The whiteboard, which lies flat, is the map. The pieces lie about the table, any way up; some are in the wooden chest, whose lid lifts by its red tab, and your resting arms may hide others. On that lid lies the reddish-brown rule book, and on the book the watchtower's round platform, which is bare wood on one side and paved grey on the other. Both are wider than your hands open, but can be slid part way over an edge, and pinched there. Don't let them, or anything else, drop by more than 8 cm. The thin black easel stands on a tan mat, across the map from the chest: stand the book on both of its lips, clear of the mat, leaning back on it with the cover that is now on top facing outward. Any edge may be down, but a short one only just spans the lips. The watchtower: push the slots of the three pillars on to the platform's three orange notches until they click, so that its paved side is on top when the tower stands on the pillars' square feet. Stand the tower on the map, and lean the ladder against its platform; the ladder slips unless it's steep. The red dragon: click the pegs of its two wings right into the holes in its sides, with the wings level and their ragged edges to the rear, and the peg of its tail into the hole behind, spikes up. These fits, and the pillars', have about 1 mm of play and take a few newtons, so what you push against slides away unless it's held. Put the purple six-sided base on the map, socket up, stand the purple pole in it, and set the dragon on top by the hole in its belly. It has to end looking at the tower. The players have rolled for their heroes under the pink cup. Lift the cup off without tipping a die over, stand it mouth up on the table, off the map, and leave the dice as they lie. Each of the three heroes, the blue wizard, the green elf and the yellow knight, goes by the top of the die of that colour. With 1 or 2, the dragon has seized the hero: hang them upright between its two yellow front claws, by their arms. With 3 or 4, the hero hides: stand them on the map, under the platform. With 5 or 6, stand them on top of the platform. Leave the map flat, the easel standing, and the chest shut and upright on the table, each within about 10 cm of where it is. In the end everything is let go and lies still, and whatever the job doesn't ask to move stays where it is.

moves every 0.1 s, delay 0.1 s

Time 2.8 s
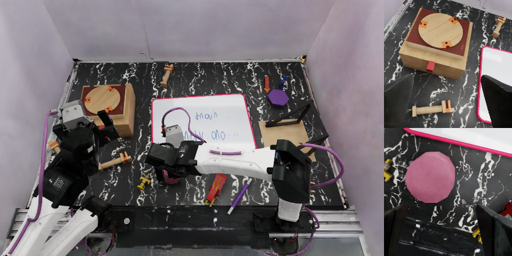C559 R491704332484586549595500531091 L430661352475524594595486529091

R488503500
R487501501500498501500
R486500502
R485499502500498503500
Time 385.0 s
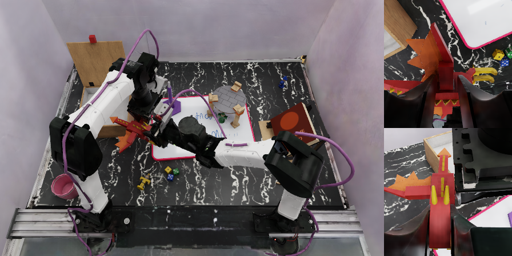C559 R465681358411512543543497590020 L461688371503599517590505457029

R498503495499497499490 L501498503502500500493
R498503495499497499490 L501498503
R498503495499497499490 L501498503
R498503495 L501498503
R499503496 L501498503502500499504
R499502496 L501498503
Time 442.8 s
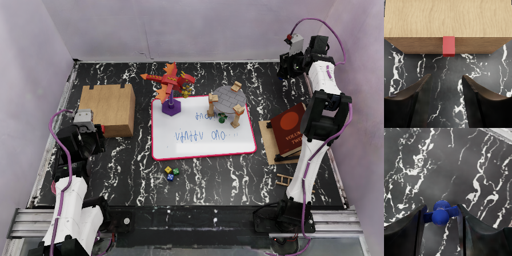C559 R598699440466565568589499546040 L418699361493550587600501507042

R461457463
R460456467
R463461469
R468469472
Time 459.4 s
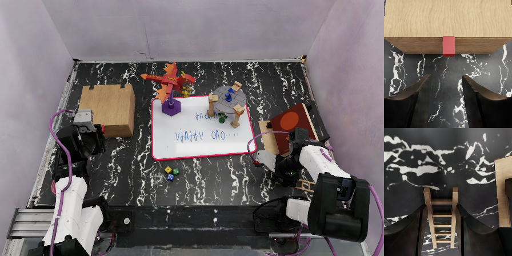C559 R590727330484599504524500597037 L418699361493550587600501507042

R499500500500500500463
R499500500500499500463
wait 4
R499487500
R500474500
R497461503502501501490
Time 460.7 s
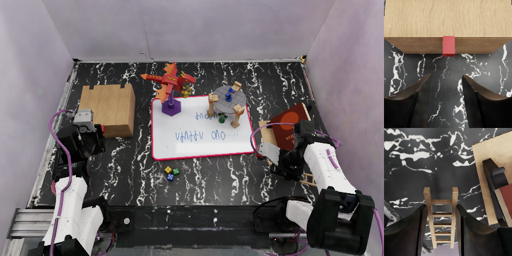C559 R589715334484598511527494596037 L418699361493550587600501507042

R469459525516520514490
R467458529517521515490
R467458532518522516490
R468459535520523516490
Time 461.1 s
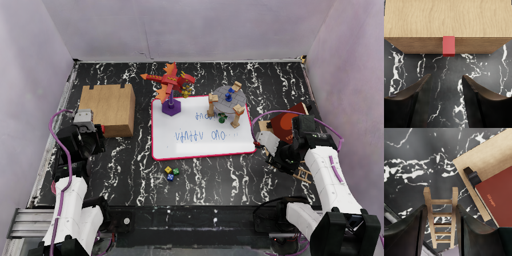C559 R581706338477594526542486590037 L418699361493550587600501507042

R469461538522523516490
R470462540523523516490
R472461542524524516490
R475463543524525515490
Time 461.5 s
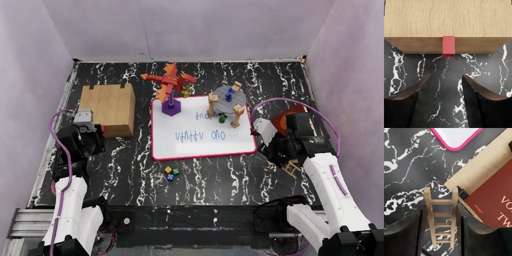C559 R572698345472585544558479578037 L418699361493550587600501507042

R475465544525526515490
R476467544525526515490
R477469543525527515490
R479470543525528516490
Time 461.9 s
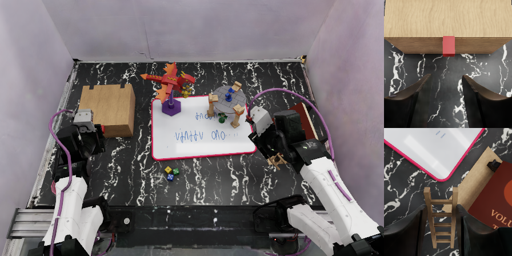C559 R562692354473572564575474561037 L418699361493550587600501507042

R480469544526528516490
R480470544526528517490
R480470544527528517490
R480470544528528518490
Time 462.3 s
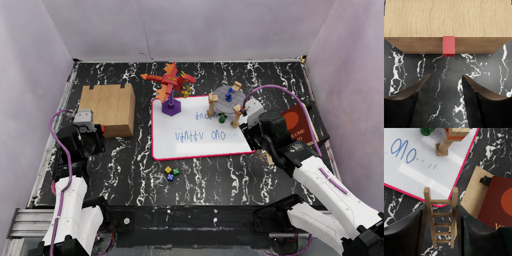C559 R555690362479560577585473544037 L418699361493550587600501507042

R480469543529529519490
R481470542529529519490
R481470541530529520490
R482471539530528521490
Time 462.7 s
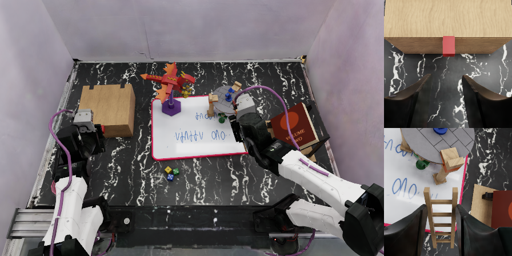C559 R547689371491544589594474523037 L418699361493550587600501507042

R483472537531528521490
R491471528525522519490
R492471524524520518490
R493469521523519518490
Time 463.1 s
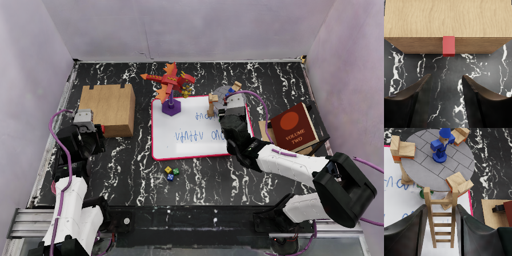C559 R541690380504528596598480501037 L418699361493550587600501507042

R493471517520516516490
R492476515518514514490
R493471515518513515490
R493473514517511515490
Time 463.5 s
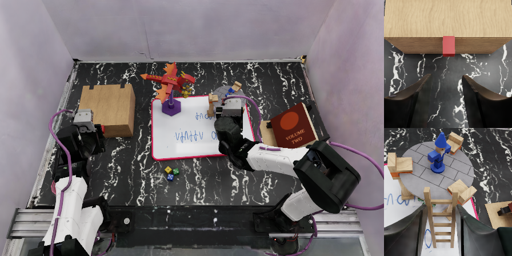C559 R539691384514518597598485489037 L418699361493550587600501507042

R494478511514508513490
R496481508511506511490
R496482506510505510490
R496487505509505509490
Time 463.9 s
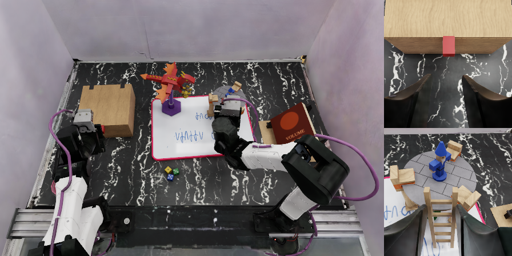C559 R538690386518512598598491484037 L418699361493550587600501507042

R496490505508505508490
R497490504507504507490
R498487503507504507490
R499484502507503507490
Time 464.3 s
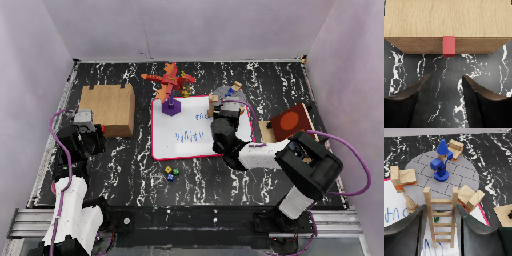C559 R537692387519510598598493482037 L418699361493550587600501507042

R499484502506503507490
R499486501505503506490
R500487501505503506490
R499487501505503505490
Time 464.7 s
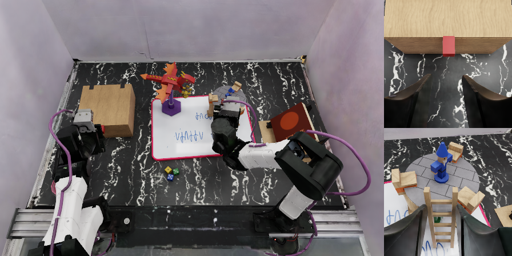C559 R537691387519509598598494481037 L418699361493550587600501507042

R499488502504502505490
R499491502503501504490
R499493502502501502490
R498494502
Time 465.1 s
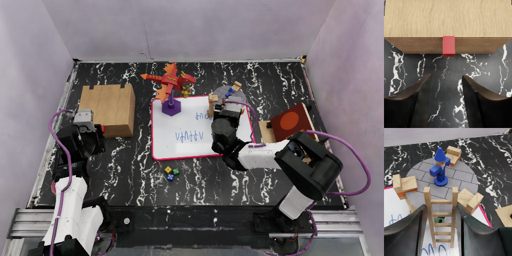C559 R537689387521507597598498479037 L418699361493550587600501507042

R499496501
hold
hold
hold
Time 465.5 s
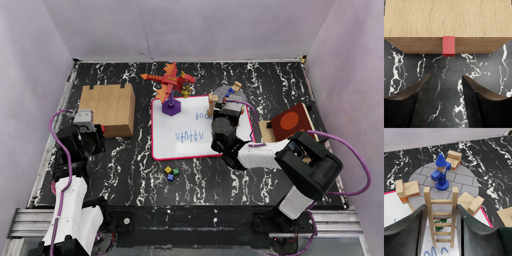C559 R537688388522506597598500478037 L418699361493550587600501507042

hold
R499508499
R499514499
R499515499
R501521499
R503522498498499498490
R503522497498499498490
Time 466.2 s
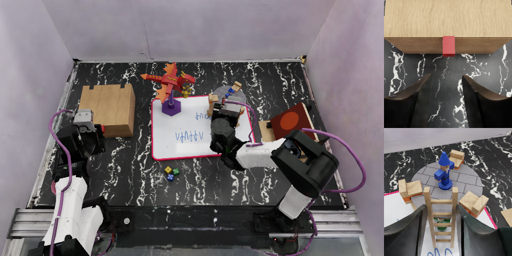C559 R536689388521505598598502479037 L418699361493550587600501507042

R504523496497499497490
R503523497497499497490
R503521497497499497490
R503521497497499497490
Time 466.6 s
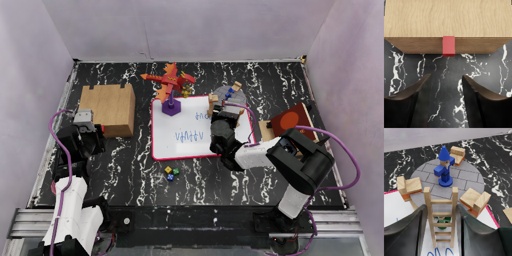C559 R536691388521504598598502479037 L418699361493550587600501507042

R504520496497499497490
R504520496497499496490
R504520496497499496490
R504518496497499496490
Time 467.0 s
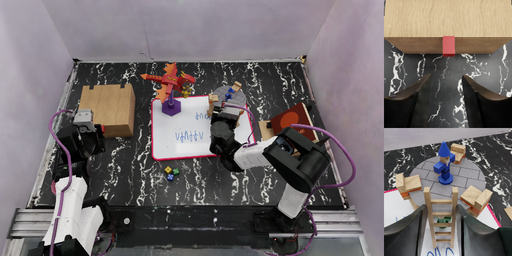C559 R536693388521504598598503479037 L418699361493550587600501507042

R504516496497499496490
R504515496496499496490
R504515496496499496490
R504516496496499496490
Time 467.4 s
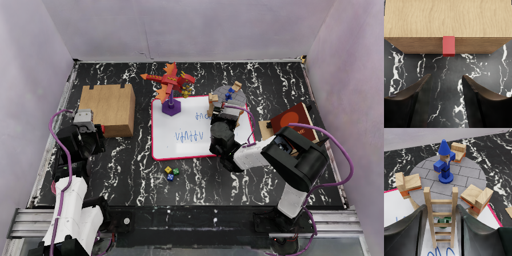C559 R536693388521504598598503479037 L418699361493550587600501507042

R504514496496499496490
R502511497497499497490
R500506499
R499503500
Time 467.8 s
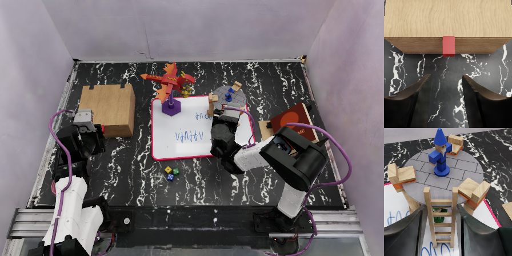C559 R537696387521506598598500479037 L418699361493550587600501507042

R499502500
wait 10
R500501500500499499514
R500502500500499499514
R500501500500500499514
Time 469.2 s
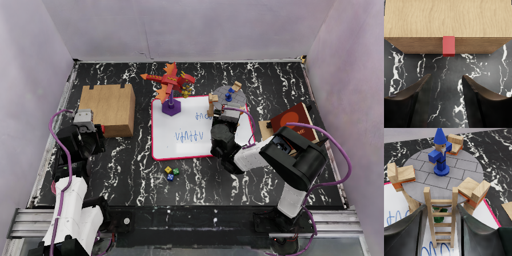C559 R537697387521506598598499479043 L418699361493550587600501507042

hold
R501496501
R501495501
R501495501
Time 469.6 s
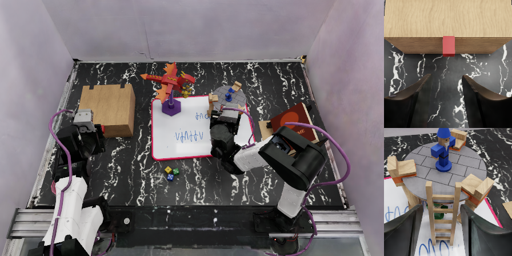C559 R536698387519508598598497481050 L418699361493550587600501507042

R501495501502501502514
R501495501502501502514
R501495500502501502510
R501496500
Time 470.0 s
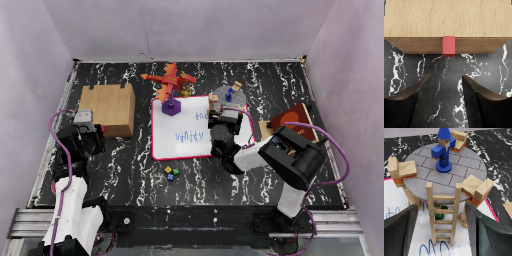C559 R536698387519507598598498481064 L418699361493550587600501507042

R501498500
hold
R498498487
R495497475
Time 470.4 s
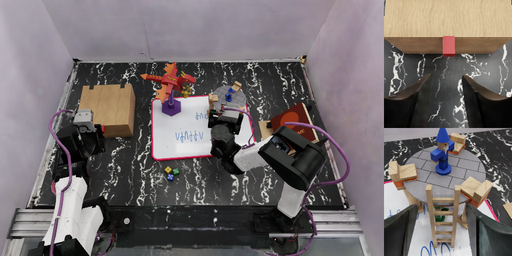C559 R536697387520506598598499480064 L418699361493550587600501507042

R495498476
R496493474
R500492477
R500494475
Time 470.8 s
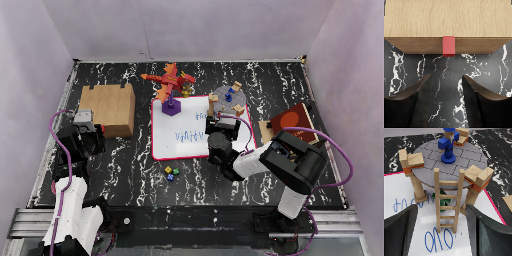C559 R534697380519506598598498482064 L418699361493550587600501507042

R500496481
R501497485
R503499487
R502500486
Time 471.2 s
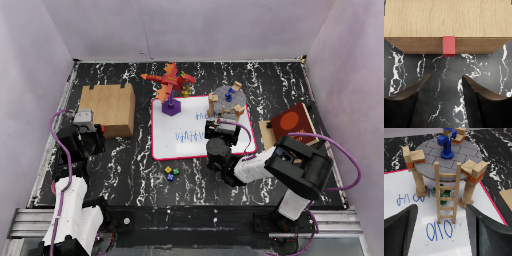C559 R533695375519505598598499481064 L418699361493550587600501507042

R501499486
R501499487
R501499488
R501499488498501500500
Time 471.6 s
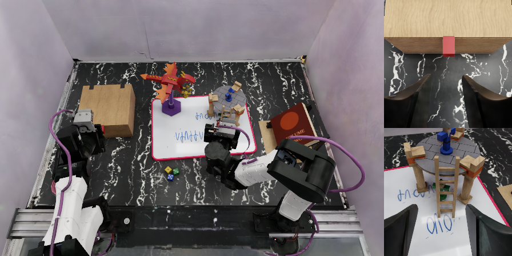C559 R532695371519505598598499481064 L418699361493550587600501507042

R502500490
R503500493
R503500496
R502501497
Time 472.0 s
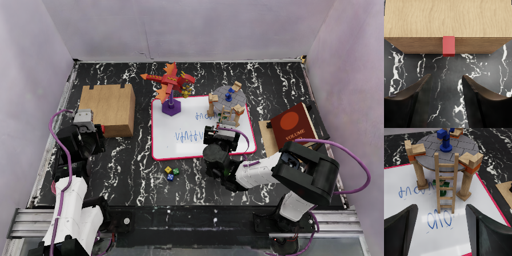C559 R532695369520506598598499480064 L418699361493550587600501507042

R501500498
R501499498
R501499498
hold
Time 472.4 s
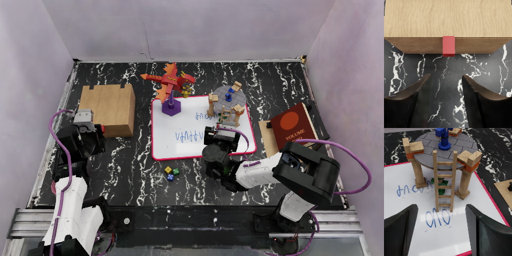C559 R532695369520506598598498480064 L418699361493550587600501507042

hold
hold
hold
hold
